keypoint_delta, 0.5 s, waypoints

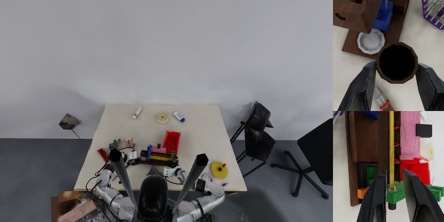R 26 929 339, -50 50 71, 15 -76 64, 15. L -209 997 376, 61 78 12, 15 3 -99, 42. Camera 1061, 1 76 65, 100 -1 0

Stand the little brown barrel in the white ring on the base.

R500500500500503497501497503 L510507512493499541506502457
